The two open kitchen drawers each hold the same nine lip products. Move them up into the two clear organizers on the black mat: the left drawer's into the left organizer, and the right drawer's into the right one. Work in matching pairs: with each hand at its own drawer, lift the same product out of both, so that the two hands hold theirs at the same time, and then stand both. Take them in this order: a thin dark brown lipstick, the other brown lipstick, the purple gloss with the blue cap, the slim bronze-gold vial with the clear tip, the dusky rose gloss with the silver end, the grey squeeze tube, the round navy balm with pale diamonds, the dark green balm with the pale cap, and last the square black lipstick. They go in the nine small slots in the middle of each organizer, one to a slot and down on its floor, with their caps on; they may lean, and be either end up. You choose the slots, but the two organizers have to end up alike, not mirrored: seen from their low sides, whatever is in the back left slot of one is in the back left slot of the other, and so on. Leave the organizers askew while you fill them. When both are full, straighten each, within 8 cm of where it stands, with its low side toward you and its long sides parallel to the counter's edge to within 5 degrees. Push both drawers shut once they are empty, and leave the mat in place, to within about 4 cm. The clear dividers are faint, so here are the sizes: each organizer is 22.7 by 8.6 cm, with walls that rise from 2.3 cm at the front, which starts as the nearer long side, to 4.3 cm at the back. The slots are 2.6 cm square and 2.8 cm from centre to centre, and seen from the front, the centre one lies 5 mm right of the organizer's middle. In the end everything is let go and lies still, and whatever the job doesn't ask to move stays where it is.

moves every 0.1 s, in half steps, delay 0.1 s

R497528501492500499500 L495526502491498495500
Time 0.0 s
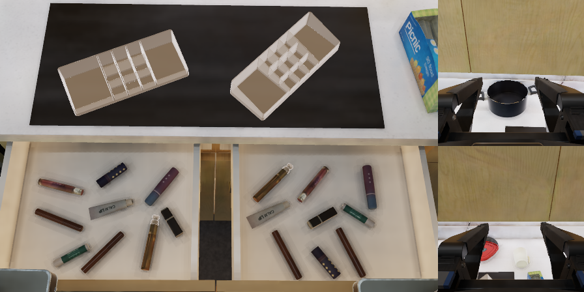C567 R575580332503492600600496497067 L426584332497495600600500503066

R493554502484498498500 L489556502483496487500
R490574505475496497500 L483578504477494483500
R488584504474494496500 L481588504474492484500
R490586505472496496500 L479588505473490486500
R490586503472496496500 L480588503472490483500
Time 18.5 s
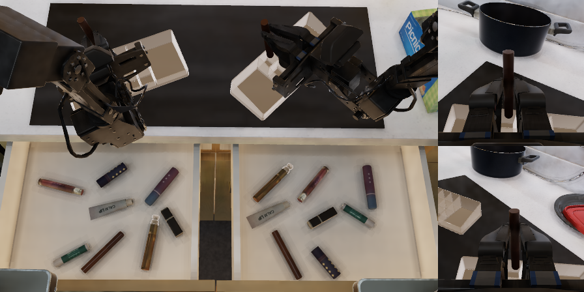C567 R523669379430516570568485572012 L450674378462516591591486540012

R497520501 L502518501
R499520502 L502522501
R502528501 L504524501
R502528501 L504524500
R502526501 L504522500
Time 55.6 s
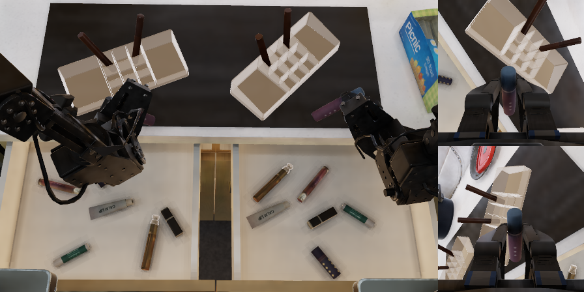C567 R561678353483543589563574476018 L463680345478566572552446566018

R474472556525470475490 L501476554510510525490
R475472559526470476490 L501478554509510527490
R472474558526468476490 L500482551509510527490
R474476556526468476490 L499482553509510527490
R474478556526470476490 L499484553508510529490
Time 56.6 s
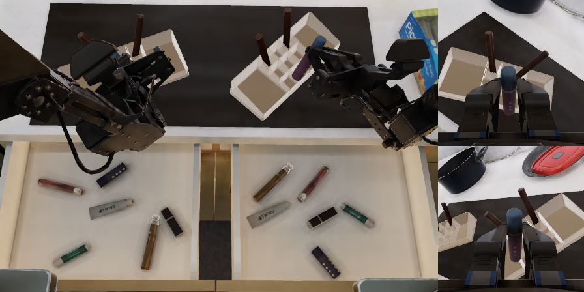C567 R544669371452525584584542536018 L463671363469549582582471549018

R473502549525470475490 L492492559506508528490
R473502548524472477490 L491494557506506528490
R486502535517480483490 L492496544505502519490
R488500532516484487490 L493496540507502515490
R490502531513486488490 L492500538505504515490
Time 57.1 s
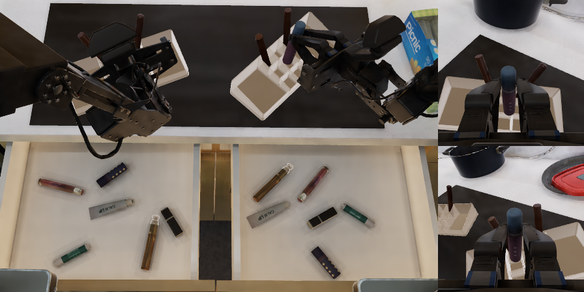C567 R536669378437522574578518560018 L462671372464539585590490543018

R489504530513486488490 L488500536505502515490
R491502529512488490490 L489498534504502512490
R495500524511492494490 L493496529505502508490
R495498524508492495490 L494496528505500508490
R493500523509492493490 L494498528505500508490
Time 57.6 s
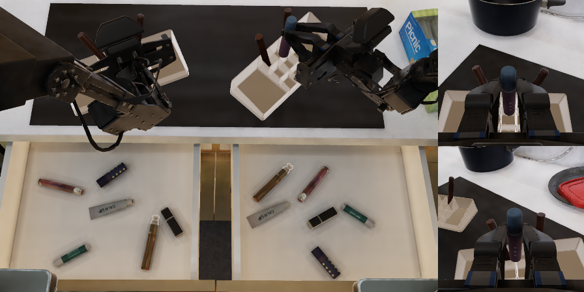C567 R533670381432522570573508568018 L460671376463536586591498540018

R493500525511492494490 L491498529505500508490
R493500523508492495490 L489498528504500506490
R495498518508494497490 L493498523
R499500515 L497496518
R501496513 L499496515
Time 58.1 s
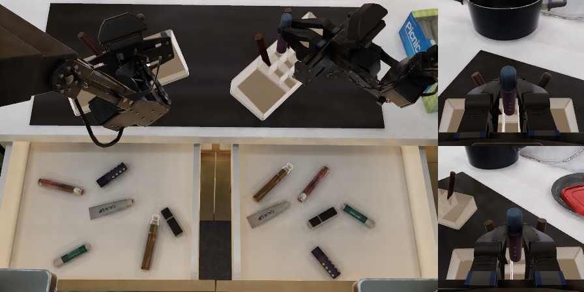C567 R531671383429523567569502573018 L459672378462533586592503540018

R502498511 L499496515
R501496513 L499496515
R503494514 L499498515
R503496510 L498496510
R502496505 L497496507
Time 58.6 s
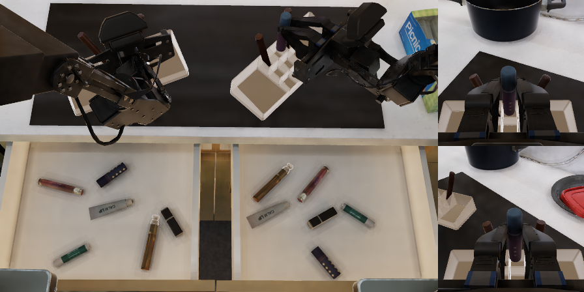C567 R531671384429522567568501573018 L459672380462533587592502540018

L499498504
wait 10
R503502503
R505506504498502499490 L502502501502502501490
R503510503 L501506503
R503516503 L499514502
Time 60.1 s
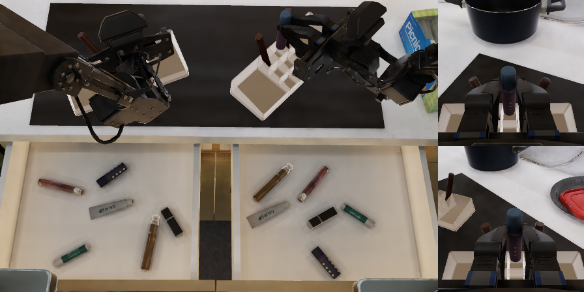C567 R531671385429521567568500573018 L459672380462531587592502539018

R503522503 L499518502
R501524503 L499520504
R499528502 L499526502
R498528499 L500526500
R498526499 L498526499
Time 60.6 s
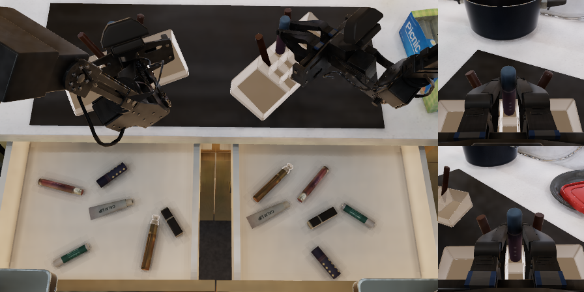C567 R532676385429522567569501572018 L459676381462531587592503539018

R500516500 L502514501
R498514499 L500512500
R498514499 L501512503
R500516500 L500516500
R497518501 L500518500
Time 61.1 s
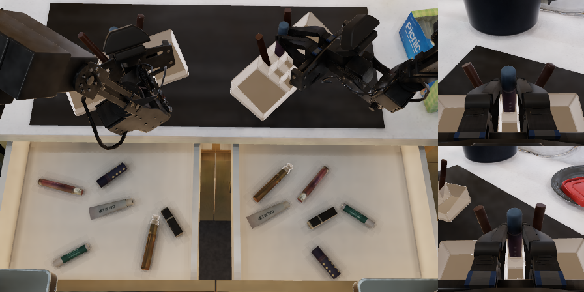C567 R532679385429522567569501572018 L459679381462531587592503539018

R498516499 L499514502
R496508500 L499508502
R498506499
hold
hold
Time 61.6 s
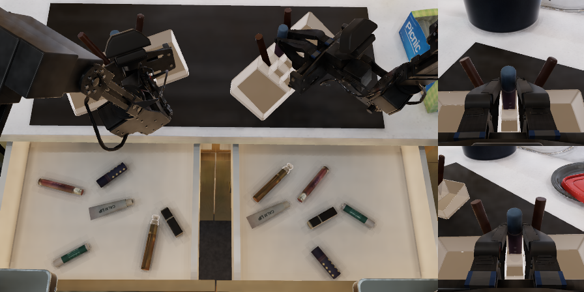C567 R532682385429522567569501572018 L459682381462531587592503539018

hold
R496498499
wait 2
R498500499500500500514 L500500500500500500514
R501502498500500500508 L500500500500500500507
hold
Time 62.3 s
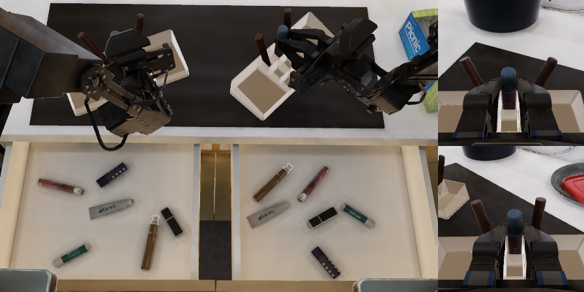C567 R532682385429522567569501572023 L459682381462531587592502539023

hold
hold
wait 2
R511498489 L506496485
R519494477 L511494470
R540482462 L524482447
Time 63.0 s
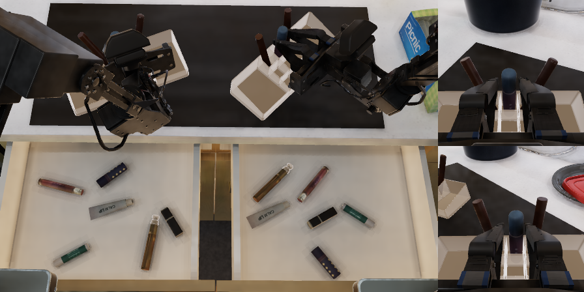C567 R532682384429522567569501573025 L459682380462531587592502540025

R558464456 L538468433
R546462470 L535468447
R521478463506494485500 L523490447491506496500
R496496449508484473500 L508512441483510494500
R484506436509478465520 L504522433476514491521
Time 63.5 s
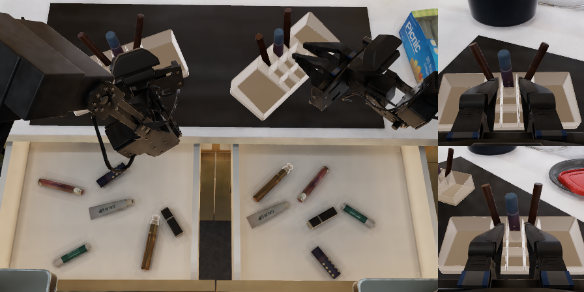C567 R539680375429525566567497574025 L463680369463534587592502538025

R483508433508476462520 L507526430475516493521
R481510433508476462512 L513526428473518492512
R480512430507476464500 L513528428472518494500
R479512432507476464500 L511528427472518494500
R482514431505476464500 L509528426472516494500
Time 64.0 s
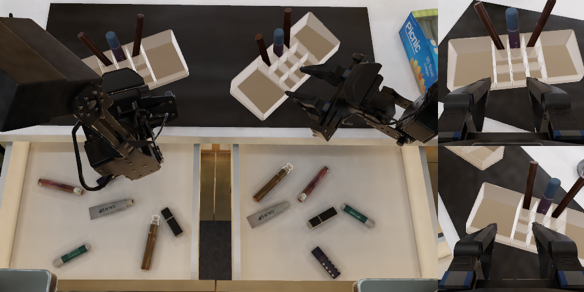C567 R537684362428539557551476582045 L463686357473550583596502529045

R483514432505476464500 L509528426474516494500
R485516432505476464500 L507528426472516494500
R486518435505476464500 L507528426472518494500
R486520435504476463500 L508528428472518494500
R489520438504476463500 L506530427472516494500
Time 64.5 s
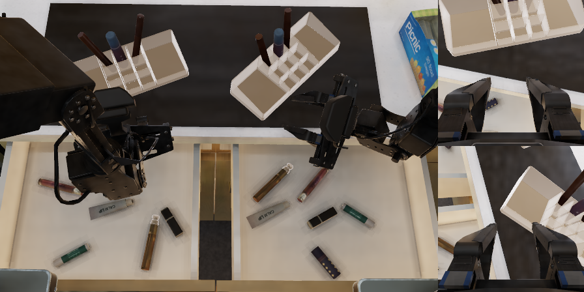C567 R534690347433558545523458588045 L465693342487568572598501518045

R489524438504474463500 L507530426472516496500
R491526439503474465500 L505528425472516496500
R493528440503474465500 L505530425472516496500
R494528444503474465500 L504530429472516496500
R496530449503476465500 L506532429471516497500
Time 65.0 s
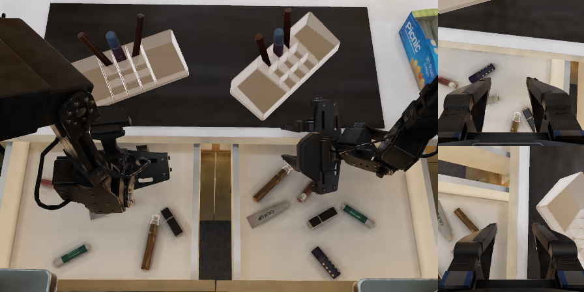C567 R532696335443574536492451587045 L467699329498581559600497508045

R496534454500476466500 L502534428470516499500
R497538456500474466500 L499536429470516499500
R499544457499474463500 L497540428470516501500
R501552458497474463500 L496542432470514501500
R502556462496474464500 L495546436468514500500
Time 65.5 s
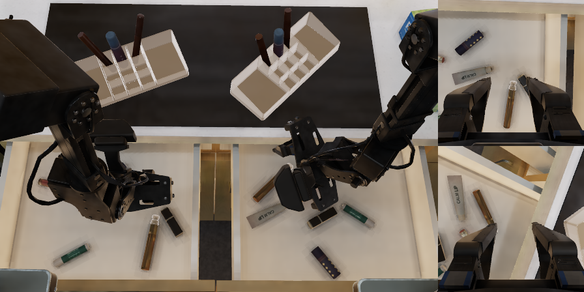C567 R532704327458586529461454580045 L470706318507591542600493498045

R500556472496474464500 L496546443470514501500
R500558478496474464500 L497548452470514501500
R501560481496474466500 L499550459471514502500
R503544482496484477500 L496536471480510503500
R502538488496488481500 L496532477484508502500
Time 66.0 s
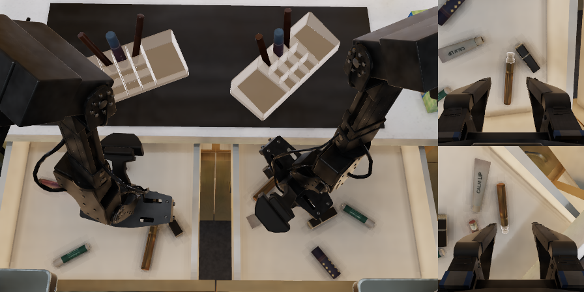C567 R532716324475594523435466568045 L471715308511597522599491490045

R503536493496488483500 L497532480484506502500
R501536492494486483500 L494532483484506502500
R502530490495488485500 L495528485486506503500
R500522489496492488500 L494520487490504503500
R502520490495494490500 L494516487492504503500
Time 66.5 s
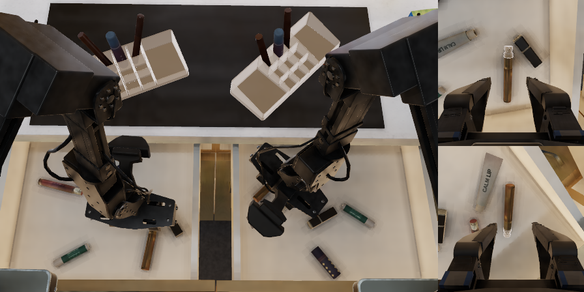C567 R532722324484597520426474562045 L472721307512598512598490486045

R501520492495494492500 L494518487490504503500
R501520492495492492500 L492520488490502503500
R502520490497492490500 L492520488490502503500
R500518489497494492500 L493516491492502503500
R500512489496498494500 L492510488494502504500
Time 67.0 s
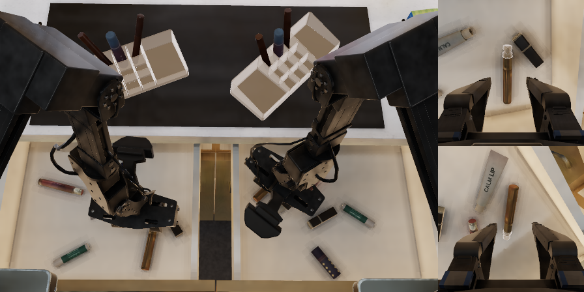C567 R532725325488597520421479558045 L472724307512599508598489485045

R502506490 L492506488
R502506488 L494502489
R501504487 L492502488
R501506487 L492504488
R502504490 L493502491
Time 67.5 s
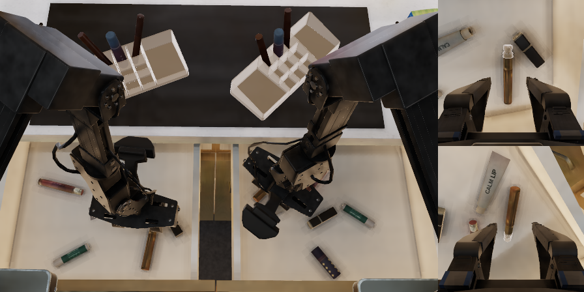C567 R532726324490598519421481558045 L472725306511599507598490484045

R502502494 L496502494
R502500494 L496500494
L500500496
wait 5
L497500497
hold
hold
hold
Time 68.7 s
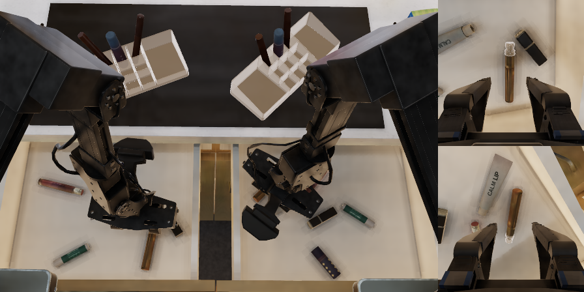C567 R532727323490598518420482558045 L471725306511599506598490485045

hold
R498526506500500500485 L504526500501502498488
R494550510502500501485 L506552500501502498488
R492562516502500501491 L511560504501502498493
R490558520 L514558509
R492548516 L514548509
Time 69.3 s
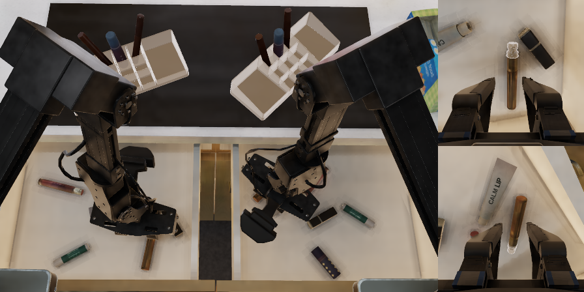C567 R532734324491598517420482558031 L471733304510599505598490484034

R492538514 L512540509
R494528510 L511528511
R496522511 L510520508
R497514507501502503488 L509512510503500499484
R496508509501502503488 L510508508503500499484
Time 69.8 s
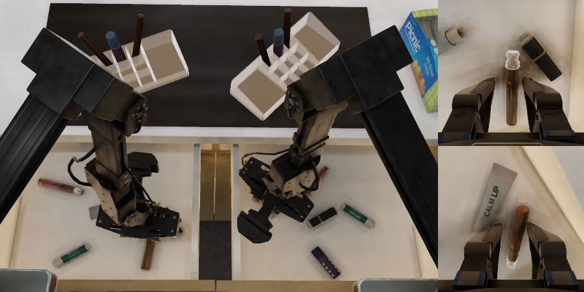C567 R531741325491598517420482558028 L472740305511599505598490484031

R496504509502502501493 L508504507503500499491
R499504508 L509500505
R499502508502502501489 L507500505501502498489
R498502510502500501490 L509500505501502498489
R498502506500500500493 L506502507501502498493
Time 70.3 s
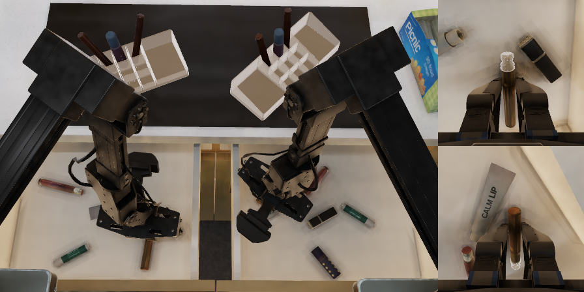C567 R530742325490598518421482558015 L472740305511599505598490484015

R499502504500500500493 L507500509503500499493
R500502500500500500494 L506500507501498498493
R503490497 L506488507
R503476497 L501476503
R508446490 L499444504
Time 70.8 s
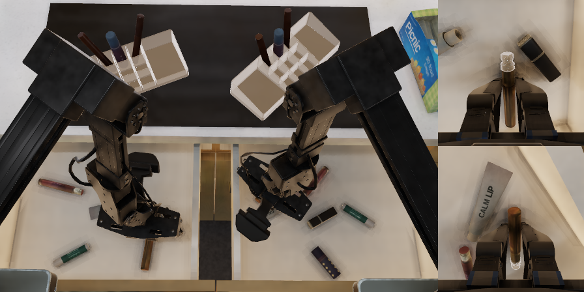C567 R530742326490598518421481558015 L472740305511599505598490484015

R508416490 L496420500
R503434497 L497438503
R501464498 L497468503
R500484500 L497488501
R500488500 L497492501
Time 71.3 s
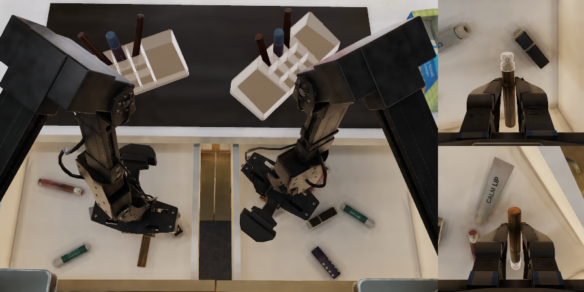C567 R531732324490598518421482558015 L472730305512599505598489483015

R499488502 L499492504
R499492504 L499494504
R499496502 L499498504
hold
hold
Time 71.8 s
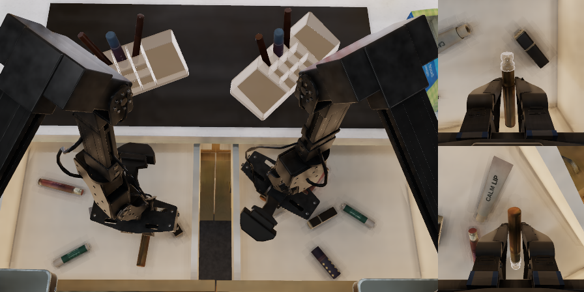C567 R531731324490598518421481558015 L472729305512599506598489484015

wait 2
R505480493501510509490 L498484512508496501490
R506460490502518516490 L494468526517494500490
R509442486501526524490 L493452540527490497490
R509430488504530529490 L491444546531486497490
R511426489502532533490 L488440549532484500490
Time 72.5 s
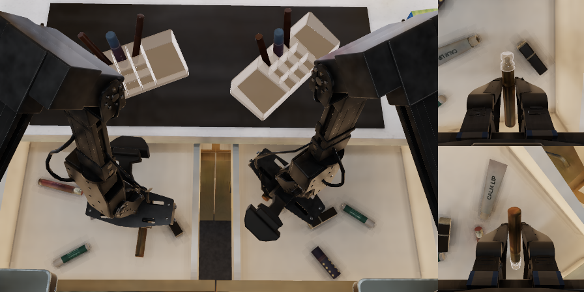C567 R532724322482596520430473567015 L470723310512598517599490487015

R511424489502532533490 L490438550534486500490
R511424494500530534490 L490438550536486501490
R509424499502530535490 L490438548536486501490
R510424506502530535490 L492438548536486501490
R511424511500532534490 L491438550535486503490
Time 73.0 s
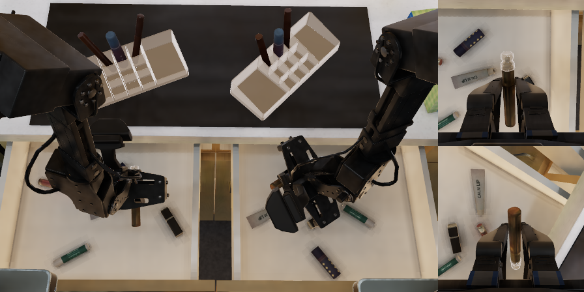C567 R534706321464589528458458580015 L467710322508590543600492497015

R510426519499532536490 L490438550535486505490
R508428524501530537490 L490438550535486505490
R509432533501528537490 L490438550537486504490
R508436540500528539490 L492438548536488505490
R507440548500526539490 L493438551536488505490
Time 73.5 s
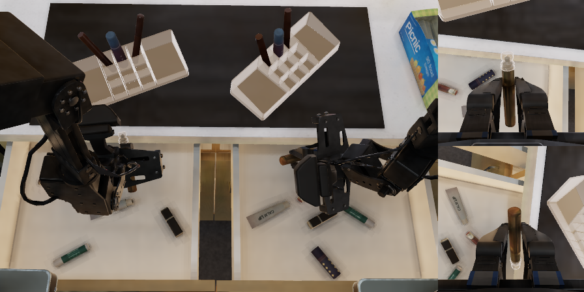C567 R535689327450577539491450586015 L464696333500575566599494508015

R507444554499526540490 L491440550536486505490
R505448564501526541490 L492442555536484505490
R505448577501526541490 L493444557538484506490
R500452584501524541490 L496446561538486506490
R499456585501522541490 L498448561538486506490
